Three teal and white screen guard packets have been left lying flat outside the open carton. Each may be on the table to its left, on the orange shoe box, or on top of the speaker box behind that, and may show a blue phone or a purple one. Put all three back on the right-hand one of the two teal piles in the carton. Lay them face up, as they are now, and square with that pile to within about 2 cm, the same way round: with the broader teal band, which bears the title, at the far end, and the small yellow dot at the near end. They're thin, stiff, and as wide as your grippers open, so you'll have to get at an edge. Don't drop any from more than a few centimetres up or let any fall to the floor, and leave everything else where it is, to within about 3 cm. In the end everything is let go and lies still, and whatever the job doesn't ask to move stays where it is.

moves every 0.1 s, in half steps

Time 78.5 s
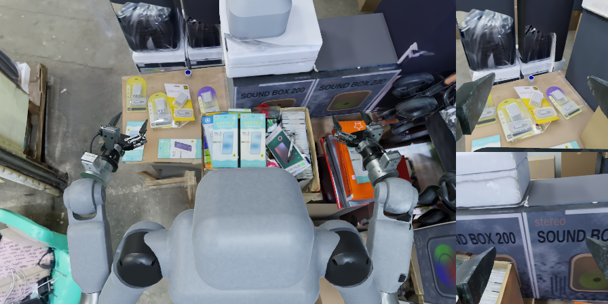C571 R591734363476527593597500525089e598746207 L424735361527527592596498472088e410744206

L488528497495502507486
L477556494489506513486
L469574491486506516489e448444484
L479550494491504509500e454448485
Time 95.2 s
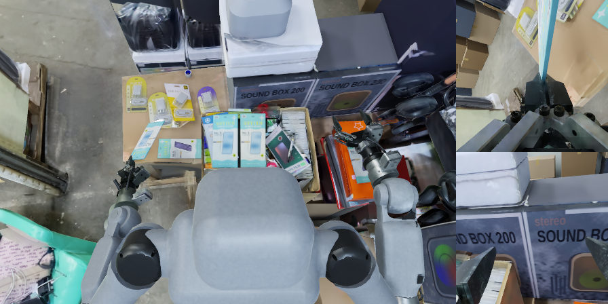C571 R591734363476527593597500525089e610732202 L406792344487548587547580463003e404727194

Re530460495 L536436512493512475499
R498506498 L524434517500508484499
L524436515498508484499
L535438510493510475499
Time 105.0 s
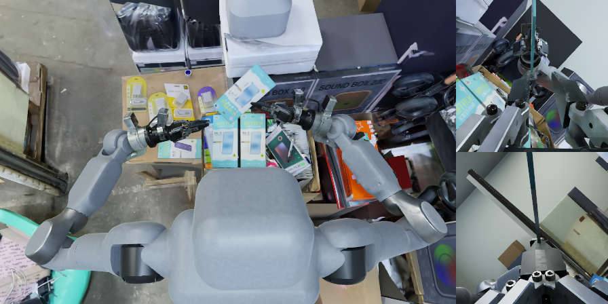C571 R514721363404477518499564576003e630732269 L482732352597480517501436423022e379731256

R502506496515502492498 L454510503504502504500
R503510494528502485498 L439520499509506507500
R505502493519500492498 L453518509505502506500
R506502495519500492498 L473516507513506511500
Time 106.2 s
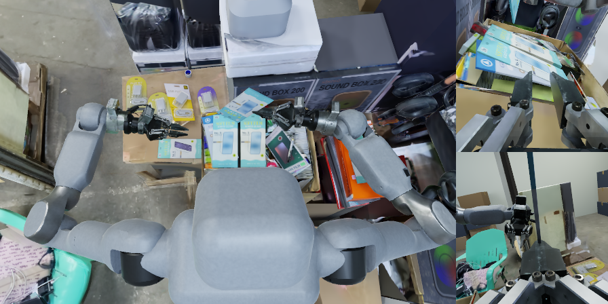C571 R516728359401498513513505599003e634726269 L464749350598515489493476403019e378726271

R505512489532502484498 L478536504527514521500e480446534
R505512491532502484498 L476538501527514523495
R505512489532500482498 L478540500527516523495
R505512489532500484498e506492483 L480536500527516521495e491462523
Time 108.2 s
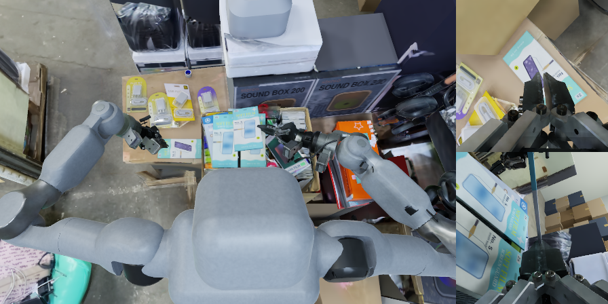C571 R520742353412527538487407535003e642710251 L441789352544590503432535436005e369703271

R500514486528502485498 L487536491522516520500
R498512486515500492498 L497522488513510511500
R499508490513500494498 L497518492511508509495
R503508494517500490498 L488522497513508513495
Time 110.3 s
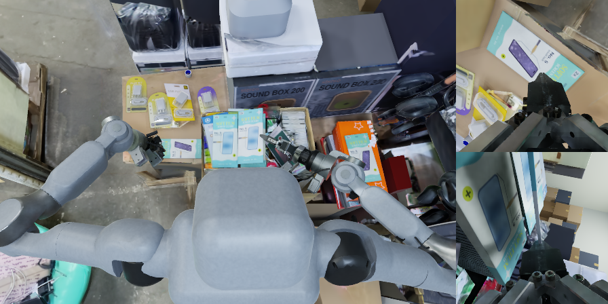C571 R524751349419524553464408486003e641709240 L436798351530594517419534453000e367701266

R512524501
R510520503
R506516501500500500516
R504516502500500500516
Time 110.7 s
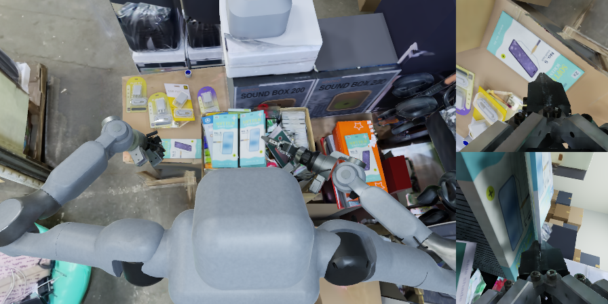C571 R525755349419524553464408486009e641710240 L436798351530594517419534453000e367701266

R506518503498500500512
R504516504
R504510504
hold
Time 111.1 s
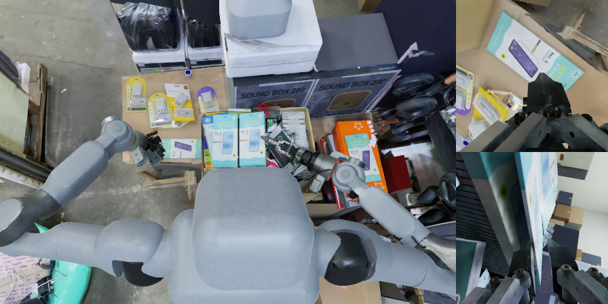C571 R526757349418524553464408487017e641711240 L436798351530594517419534453000e368701266

hold
hold
R518502498 L516516520
R534502496 L531532541
R544508497 L538540550
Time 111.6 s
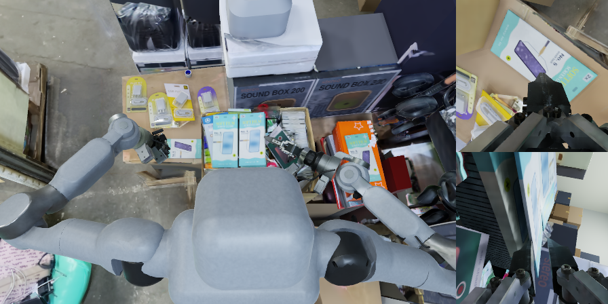C571 R530756349418523553465407487017e642708239 L441802356530594517418534453000e370706271

R530508499 L516522534
R530494497 L516522534
R536478496 L523532548
R542476495 L536540552
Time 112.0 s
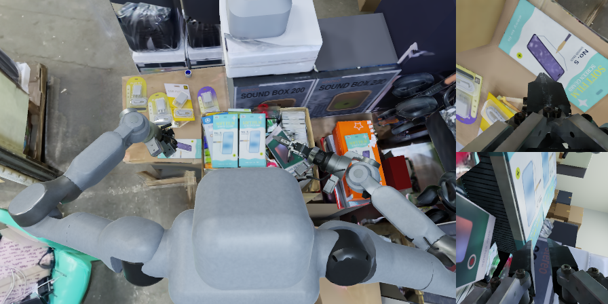C571 R537754348418524552464408487017e642702236 L447808364530594517418534453000e374714279

R528486497 L516524534
R530482499498504500500 L516524534
R538472496494506499500 L525532547
R548464497494508497500 L538538552
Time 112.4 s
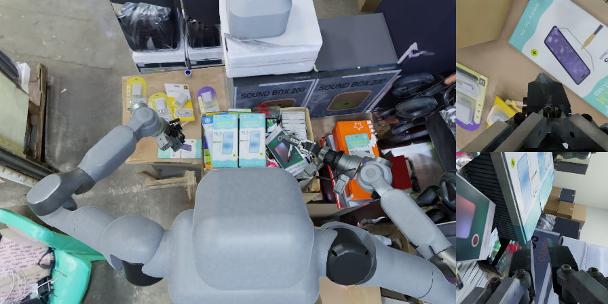C571 R544750347420527553463407491017e640702228 L452815371530594517419534453000e380720286

R530474499 L516524534
R528488499494510497500e495480472 L514524535
R533498492483516496500e492474463 L525534545
R539498490481518494500 L538540550
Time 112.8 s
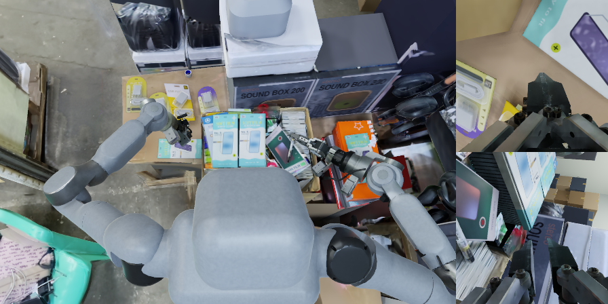C571 R551747347425533558461408502017e638699220 L458821379530594517419534453000e386726293

R551498488479520492500 L517548528
R561498487477524491500 L501554510
R565498487475526491495e481468454 L496548496
R565498487475526491495e486460463 L500538496
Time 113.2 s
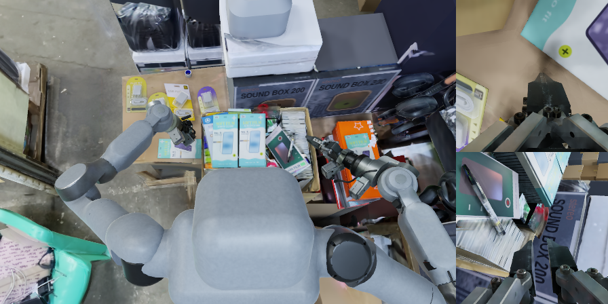C571 R563748345438548562459413526015e634696211 L459830381530594517419534453000e391730296

R565502487475526489495 L500518500
R565502487473526489500 L498512496
R565500487473526491500 L497512494
R565498489475526491500 L497512494
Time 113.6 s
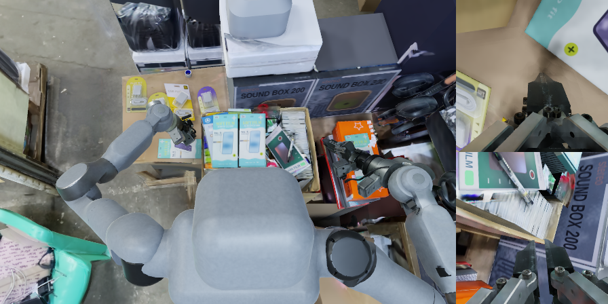C571 R577749342454564561461424551011e632691207 L460830382530594518419535453000e391730296

R565498487475524489500 L495512494
R565498489475524489500 L495512492
R565498491475524489500 L495512492
R565498491475524491500 L495512492
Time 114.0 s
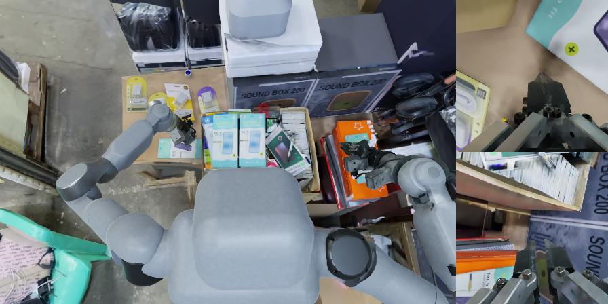C571 R591749339470579554468438572011e634689209 L460830382530594518419535453000e391730296

R565498491475526491500 L495512492
R565498491475526491500 L495512492
R563498491475524491495 L495512492e499492506
R565500491473526491495 L495512492e497490506
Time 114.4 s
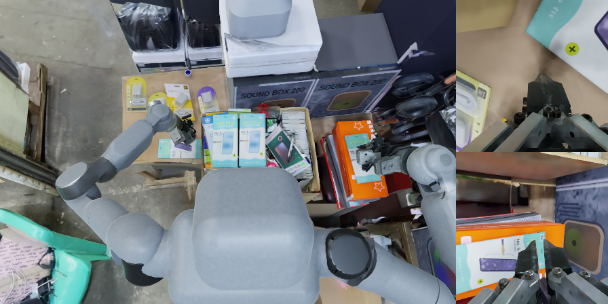C571 R605749336485590542481456588007e637687215 L460830382530594518419535453000e391729297

R560500493475524493500 L495512492
R548498497479518494500 L495512492
R540498496483514494500 L495512492
R522498498492508497500 L495512492
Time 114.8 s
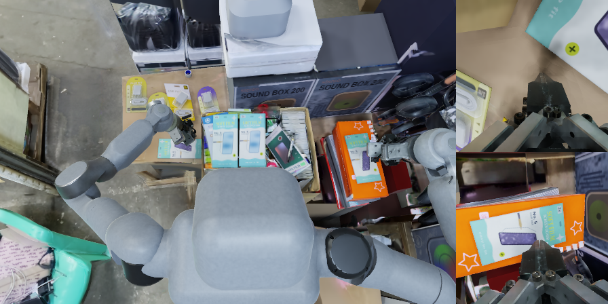C571 R614749334494595530491469595003e641685223 L460830382530594518419535453000e391729297

R518500498494506497496e506478513 L495512492
R520502496490508497500e506476517 L495512492
R520502496490508497500 L495512492
R516502496492506499500 L495512492
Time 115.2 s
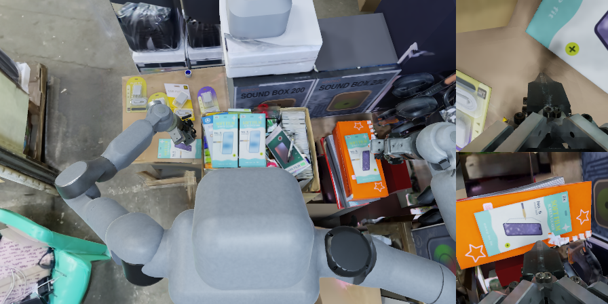C571 R618749333497597525495475597000e642682226 L460830382530594518419535453000e391729297

R514502496494506499500 L495512492
R514500498494506497500 L495512492
R514500496494506497500 L495512492
R512500499494504499500 L495512492e499492506
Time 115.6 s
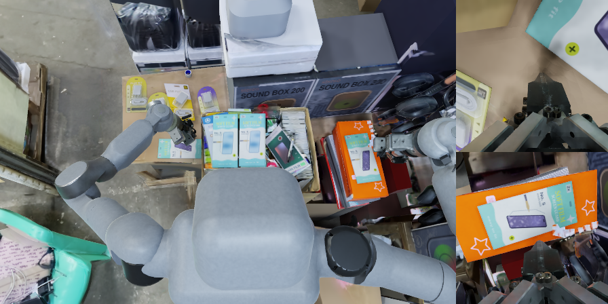C571 R621749333500598521499479598000e642682228 L460830383530594518419535453000e391728297

R506502499 L495512492e499492506
L493512491
L495512491
L495512492
L495512492
L495512491
L495512491
L495512492
L495512492
L495512491
L495512491
L495512492
L495512492
L495508476
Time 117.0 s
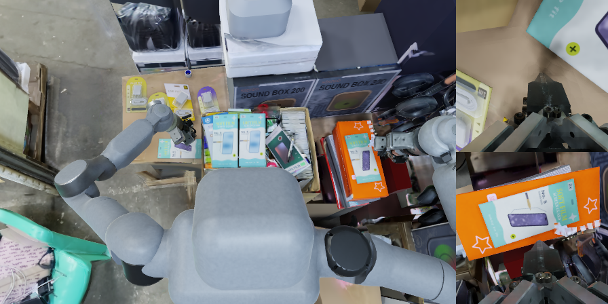C571 R621750333500598520500480598000e643681230 L460830382530594518419535453000e390727297

L494504462
L498504446
L503506439
L505506435
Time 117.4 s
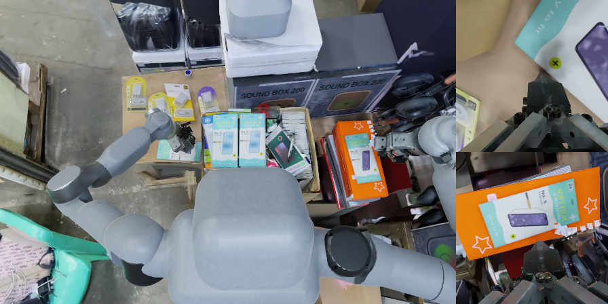C571 R621750333500598520500480598000e643681230 L459830373529594518419535452000e386726293

L503504435
L503504453
L505506471
L502476484502500498514
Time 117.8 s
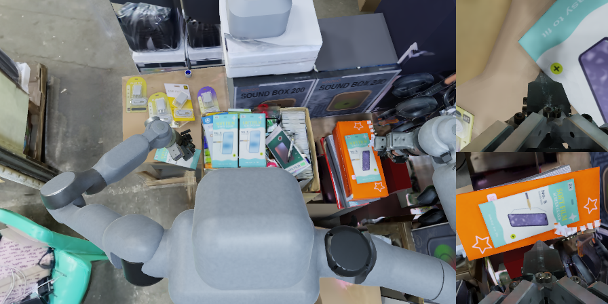C571 R621750333500598520500480598000e643681230 L459830366530594518419535453001e383724287

L500446484504498496506
L500452482513490487506
L506474477522484479500
L499496454522482479507e464482415
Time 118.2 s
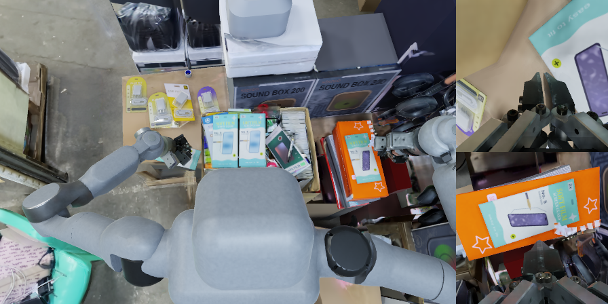C571 R621750333500598520500480598000e643681230 L458822364535589529426546451005e377719279

L502496449522484477507e471480419
L503496451522484477510
L499498454522482477507
L501498452522482477510
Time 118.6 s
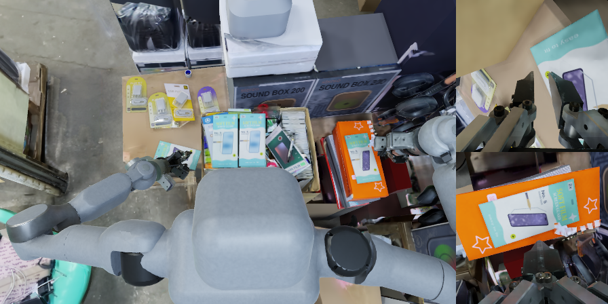C571 R621750333500598520500480598000e643681230 L458820355545573552444568453017e371715263

L496502450520484480507
L498502450520484480510
L495500452522482479507
L494504450520482480509
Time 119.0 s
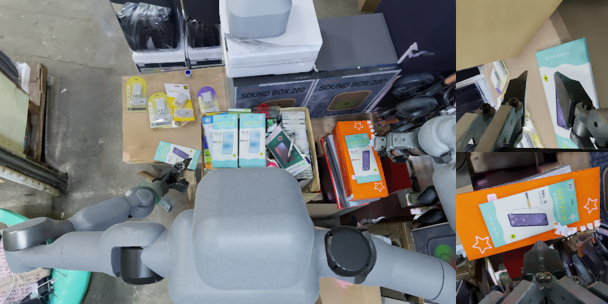C571 R621750333500598520500480598000e643681230 L458818347547554570462584461028e370714256

L491508453520482480506
L493506458518484480510
L492510463514486484507
L491508473513488489500
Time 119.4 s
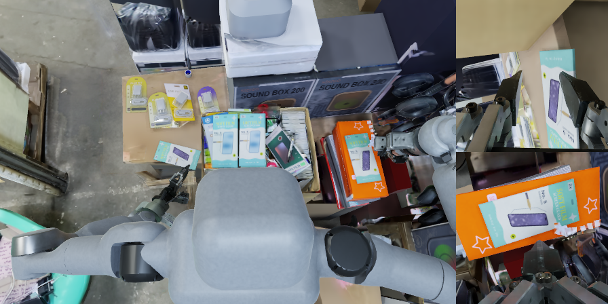C571 R621750333500598520500480598000e643681230 L457818340545537581478593470038e372719251

L494508483505492493500
L494506487504494496506
L495500491507494493506
L494504487507492491500e513524474
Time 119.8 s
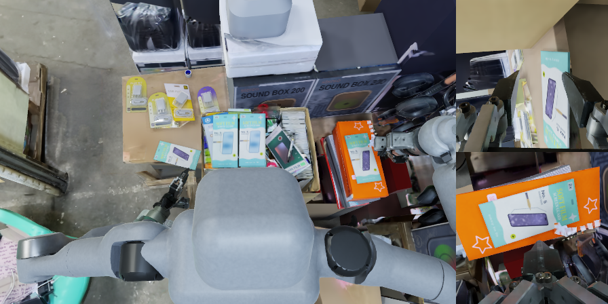C571 R621750333500598520500480598000e643681230 L457818337544532584484595473043e374722249

L492504487509492493500e515524472
L494502487509492493500
L495504491506494495500
L496504498
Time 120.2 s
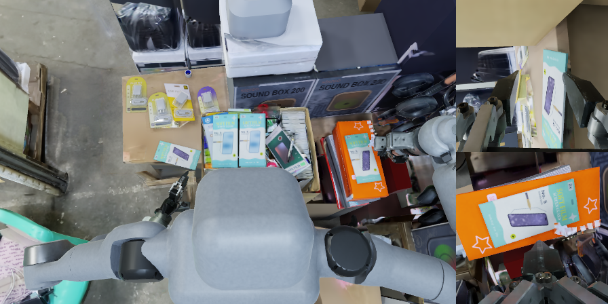C571 R621750333500598520500480598000e643681230 L456818334541525588490597478044e376726245

L494502503
L496500504
L496500502
L496502502
hold
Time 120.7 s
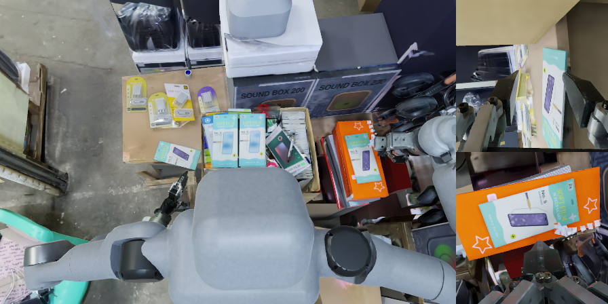C571 R621750333500598520500480598000e643681230 L456818334541524588490597478044e377727245

hold
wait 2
L499518506506500497500
L499536510511502495500
L495550511512502497500
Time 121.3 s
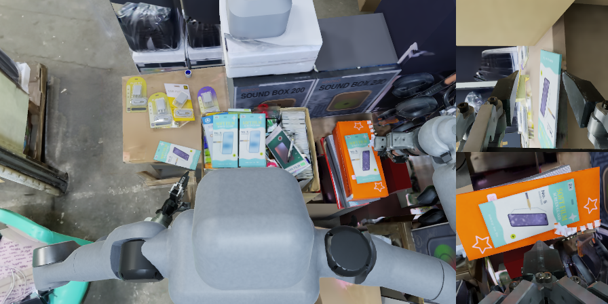C571 R621750333500598520500480598000e643681230 L456822335542518589493598483044e380732245

L490550515512502497500
L499532528508502499493
L506516538502500502493
L512500539502500502495
